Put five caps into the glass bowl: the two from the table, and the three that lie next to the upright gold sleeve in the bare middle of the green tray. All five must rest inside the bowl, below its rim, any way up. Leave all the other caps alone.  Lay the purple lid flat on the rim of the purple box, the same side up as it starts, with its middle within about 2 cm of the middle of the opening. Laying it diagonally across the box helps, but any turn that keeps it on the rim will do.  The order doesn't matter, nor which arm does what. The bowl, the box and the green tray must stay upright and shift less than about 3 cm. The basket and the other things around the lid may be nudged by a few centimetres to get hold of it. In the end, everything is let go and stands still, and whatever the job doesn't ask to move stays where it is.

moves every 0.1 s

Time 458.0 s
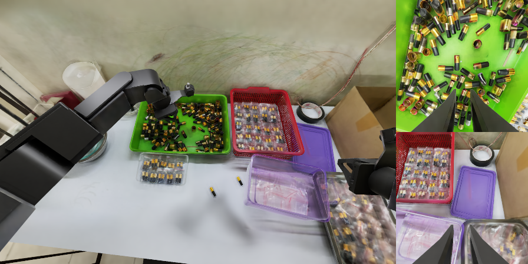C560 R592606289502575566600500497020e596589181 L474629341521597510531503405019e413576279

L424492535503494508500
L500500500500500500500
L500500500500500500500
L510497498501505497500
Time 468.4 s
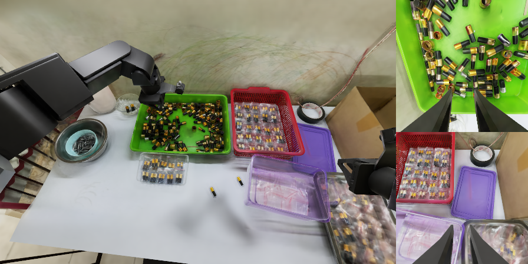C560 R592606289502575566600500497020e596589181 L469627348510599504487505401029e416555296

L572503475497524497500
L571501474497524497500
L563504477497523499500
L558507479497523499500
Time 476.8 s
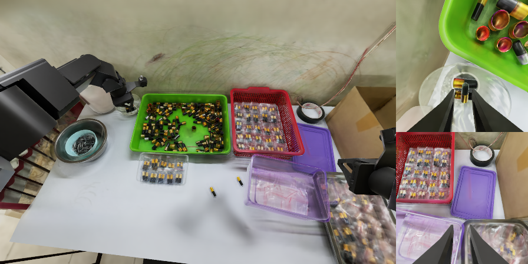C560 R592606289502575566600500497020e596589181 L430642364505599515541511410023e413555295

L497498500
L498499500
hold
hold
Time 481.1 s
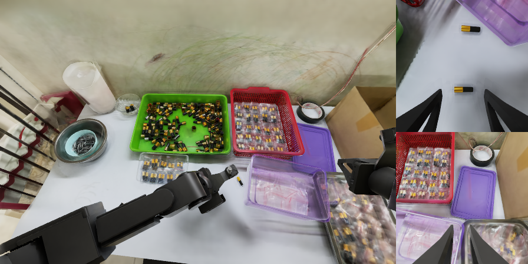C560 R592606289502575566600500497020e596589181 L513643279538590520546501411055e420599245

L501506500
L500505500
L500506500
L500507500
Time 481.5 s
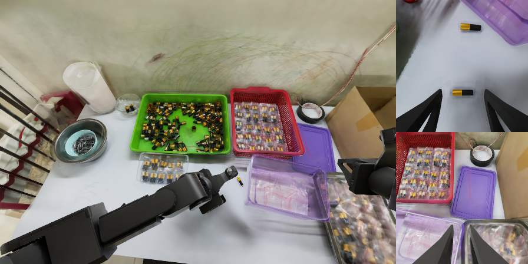C560 R592606289502575566600500497020e596589181 L513645279538590520546500411055e420600245

L499508500
L499507500
L499504500
hold
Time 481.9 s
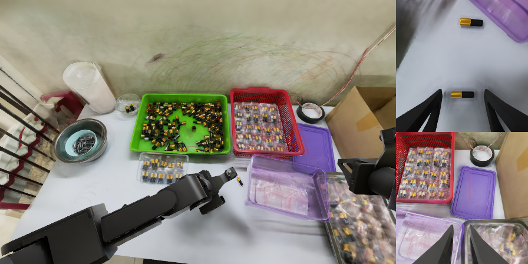C560 R592606289502575566600500497020e596589181 L513648279538591520546500411055e421600244

hold
hold
hold
L500499501500500500464
L500499500500500500464
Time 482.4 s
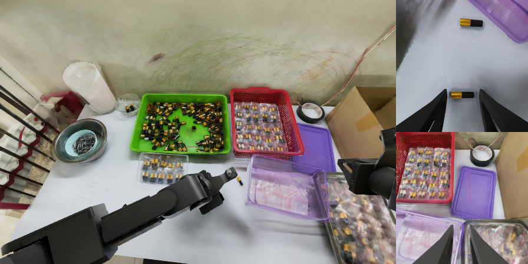C560 R592606289502575566600500497020e596589181 L513648279538590520546500411035e421600244

L500499501500500500477
L500499501500500500492
L499499501500500500492
L500499501500500500491
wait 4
L497489499
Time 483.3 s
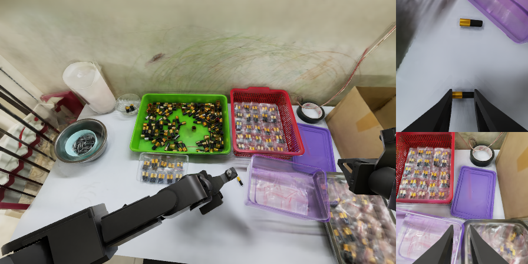C560 R592606289502575566600500497020e596589181 L513648279537591519546500411028e420600244

L495479498
L492462498
L489450498
L476453511501500499490
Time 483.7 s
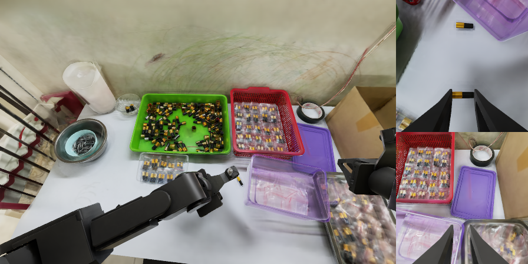C560 R592606289502575566600500497020e596589181 L511636276536592516545498411028e418598245

L467459524502500500490
L454473547504499504490
L449485554503500505490
L445494558503499507490
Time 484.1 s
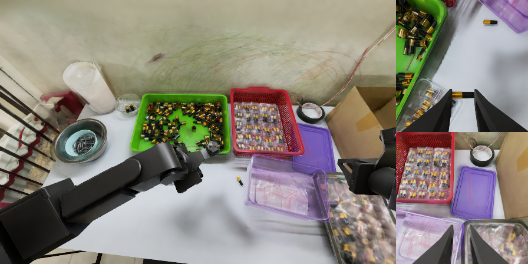C560 R592606289502575566600500497020e596589181 L499628288535592516542499409028e408591252

L441500559501498509490
L442501557500498509490e472461526
L442499560501497509490
L440499559501497509490
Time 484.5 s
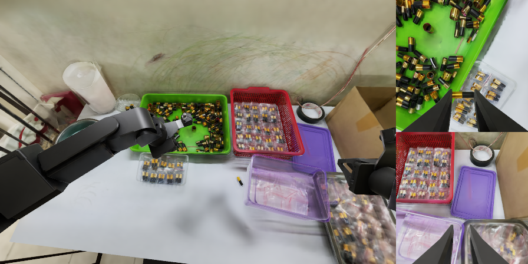C560 R592606289502575566600500497020e596589181 L480627310527595517542504409028e398577262

L441500556500497508490
L440500555500497508490
L438498559500496508490
L439498557500496508490
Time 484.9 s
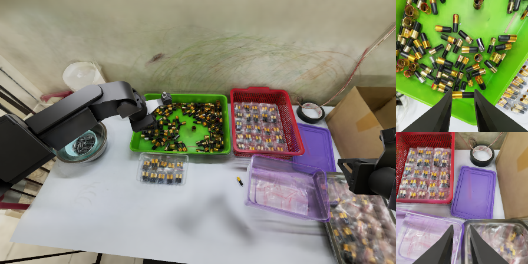C560 R592606289502575566600500497020e596589181 L461628329519597516539507408028e395567270

L439498557500496508490
L440498555499496508490
L440500555499496508490
L452504549499497507490
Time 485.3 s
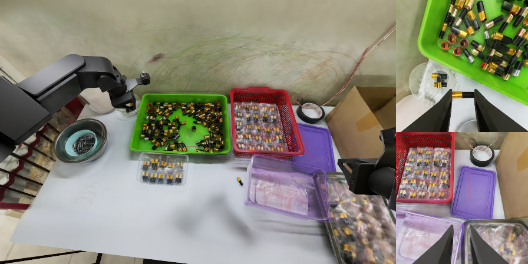C560 R592606289502575566600500497020e596589181 L438627353510598516539511409028e398557282

L458507542499497507490
L472520527499497504490
L482529516499496502490
L491531505498498502490
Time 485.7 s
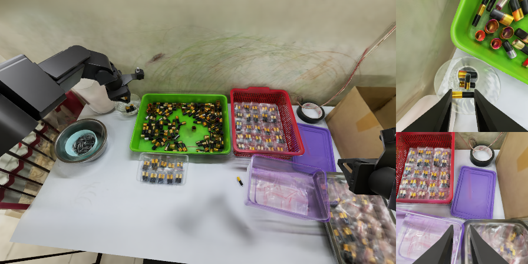C560 R592606289502575566600500497020e596589181 L430636364506598516540513409028e408553292

L495528502498498502490
L496514502
L495502502
L496498501500500501514
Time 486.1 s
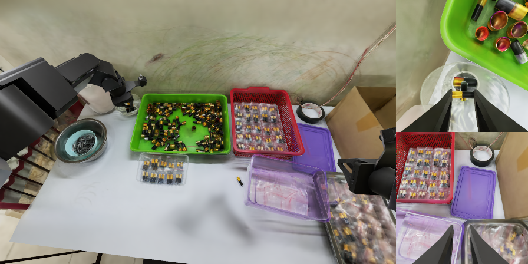C560 R592606289502575566600500497020e596589181 L430642363505599514541511409029e413554295

L497498501500500501510
L497498502501500501507
L498497502
L499497501
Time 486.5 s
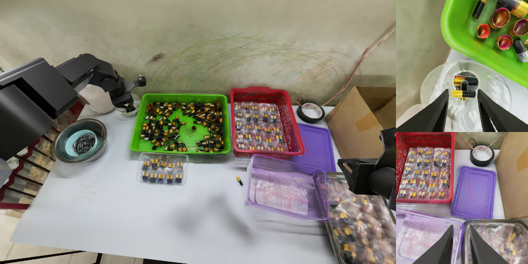C560 R592606289502575566600500497020e596589181 L429642363505599515541511410038e413554295

L499497501
L500497501
L500497501
L500498501
L499498501
L498498500
L498498500
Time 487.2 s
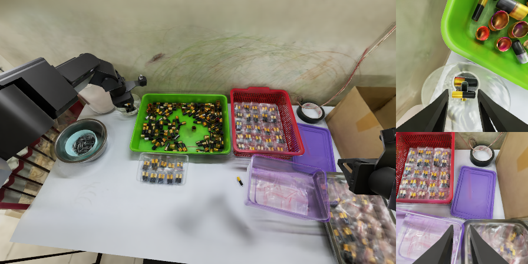C560 R592606289502575566600500497020e596589181 L430642364505599515541512409038e413554295

L498499500
L497499500
L497499500
L497499500
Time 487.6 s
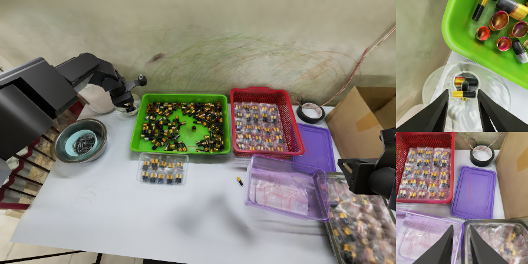C560 R592606289502575566600500497020e596589181 L430641364505599515541512409038e412554294

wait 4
L500489499
L500479498
L511468492501501496500
L523463485501502494500
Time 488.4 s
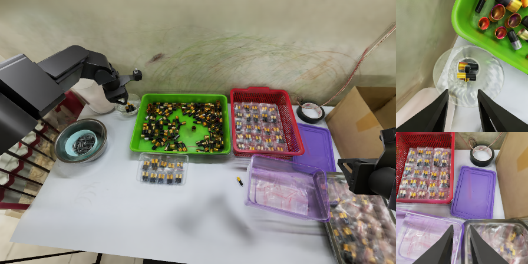C560 R592606289502575566600500497020e596589181 L428631362502599514542512410038e406553290

L546476472503505489500
L560495458503507486500
L569505448502508484500
L569501451503507484500
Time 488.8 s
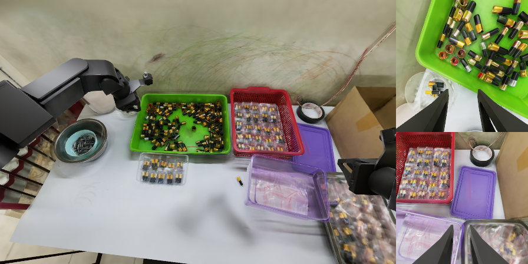C560 R592606289502575566600500497020e596589181 L447628349519596519540510409038e398561279

L566497453503507485500
L565496452502507485500e501530473
L564498451502506484500e505532473
L566499451502505484500
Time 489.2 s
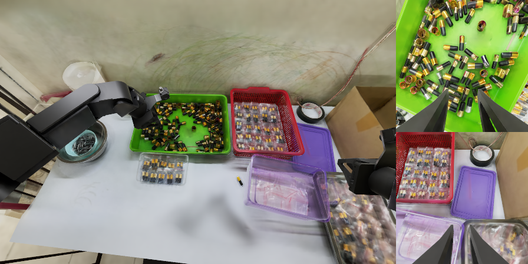C560 R592606289502575566600500497020e596589181 L465628335535591521538507408038e396569269

L571498451502507485500
L573495451502507484500
L571495451502506483500
L568496449502506484500
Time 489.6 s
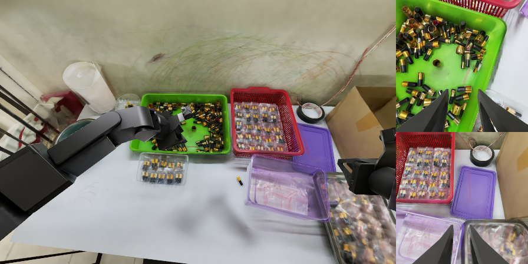C560 R592606289502575566600500497021e596589181 L491628317554581523533505406038e402581261

L567497448501506485500
L568495449501506484500
L568496448501506484500e533533474
L566497447500505484500e536532472
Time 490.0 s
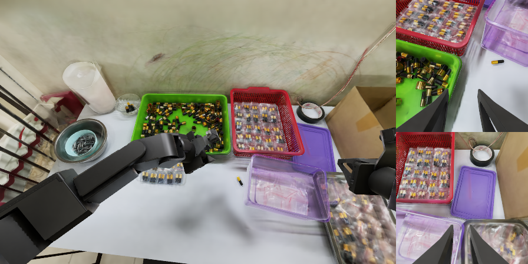C560 R592606289502575566600500497021e596589181 L511628303567570523528505404038e410591254

L562501452499504484500
L556505458500505486500
L541520474498503492500
L529536486497500498500
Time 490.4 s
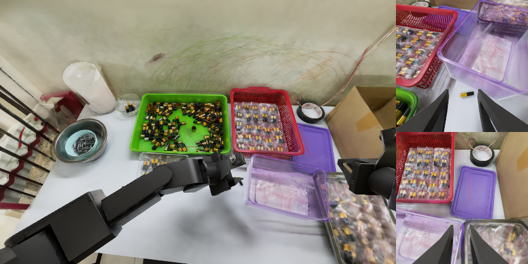C560 R592606289502575566600500497021e596589181 L532631289581556521523503403038e422599248

L517540494497499501500
L514535493495500501500
L509521494497500501500
L507509495
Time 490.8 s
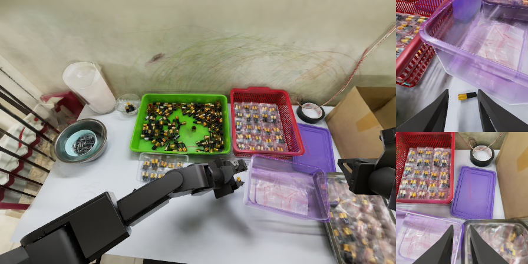C560 R592606289502575566600500497021e596589181 L534641289579558520524502403038e427601248

L507500495
L507500495
L507500495
L505500495
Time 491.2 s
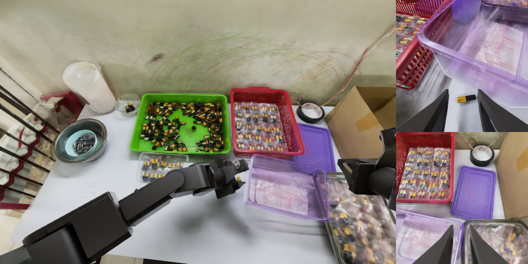C560 R592606289502575566600500497021e596589181 L536641289580557520524501403038e427602248

L503501495
L501501497
hold
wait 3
L500503500
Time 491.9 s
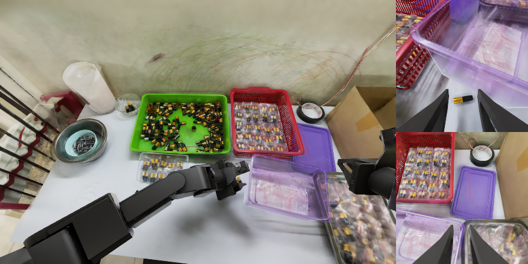C560 R592606289502575566600500497021e596589181 L536642288580557520524500403038e428602247

L500506500
L499506499
L499506499
L499506500
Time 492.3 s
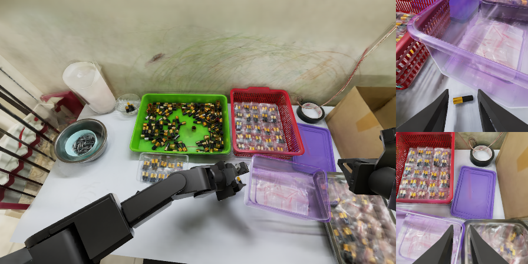C560 R592606289502575566600500497021e596589181 L536644288580557520524500403038e428602247

L499509500
L499508500
L499507500
L499504500
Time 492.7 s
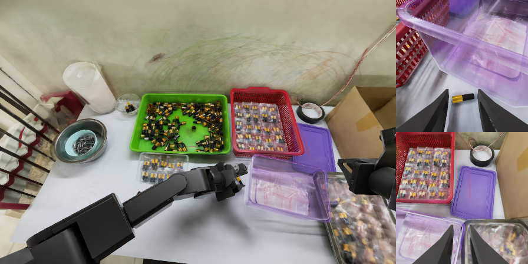C560 R592606289502575566600500497021e596589181 L536646288580557520524500403038e429602248

L499502500
hold
hold
L500500500500500500481
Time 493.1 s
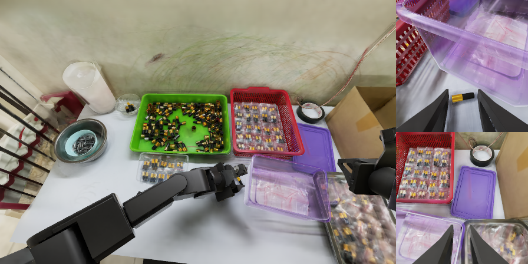C560 R592606289502575566600500497021e596589181 L536647288580557520524500403034e429602248

L500500500500500500481
L500500500500500500491
L500500500500500500491
L499500500500500500491
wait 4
L497489500
L495479499
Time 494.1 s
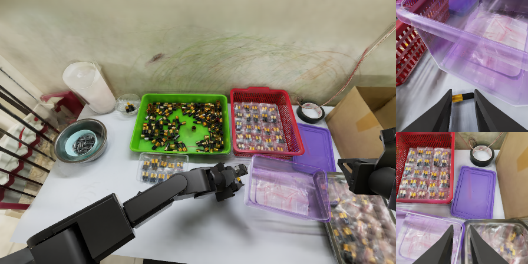C560 R592606289502575566600500497021e596589181 L536646287579558519523501403029e428602247

L491463499
L487451499
L475450511501499500490
L468454519501498502490
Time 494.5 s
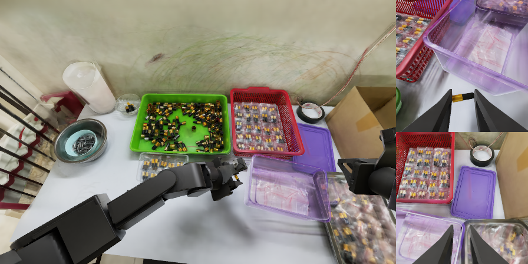C560 R592606289502575566600500497021e596589181 L530634286577561517524497403029e422600247

L454469533502497507490
L446479545502497510490
L441486552502496512490
L441490551501496512490
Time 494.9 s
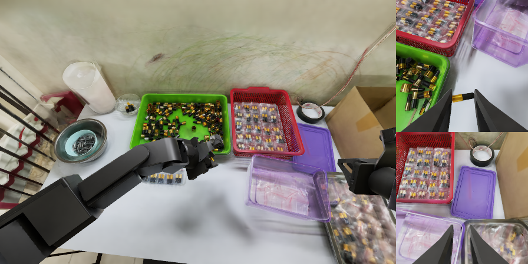C560 R592606289502575566600500497021e596589181 L511629300567572518527500404029e411592253

L441492549500496512490
L438496551499495514490
L437495551499494514490e479474518
L438495551500494513490e483474517
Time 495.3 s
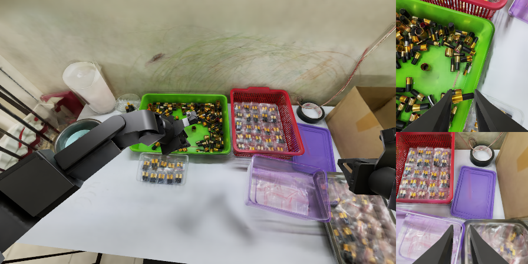C560 R592606289502575566600500497021e596589181 L489629316552584519530503405029e403582261

L439495549499494512490
L436495550498494513490
L435493552499494513490
L436494550499494513490
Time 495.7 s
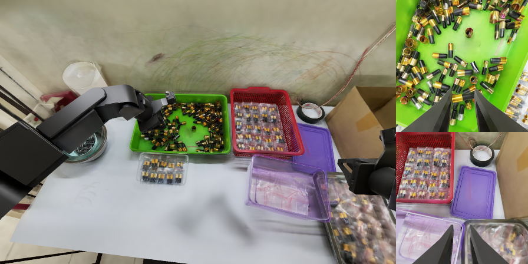C560 R592606289502575566600500497021e596589181 L470629331537591518533505406029e399574268

L436494548498494513490
L436495546498494514490
L436495547498493514490
L436495547498493514490
